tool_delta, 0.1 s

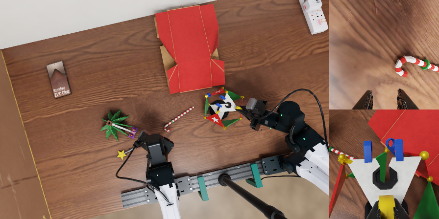R 280 874 114, -78 50 38, 44 0 90, 10. L -17 959 -5, 0 89 45, 52 -39 76, 21. Camera 1043, 0 99 13, 100 0 0

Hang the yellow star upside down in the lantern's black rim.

R500500500500500500490 L523499489509505528505
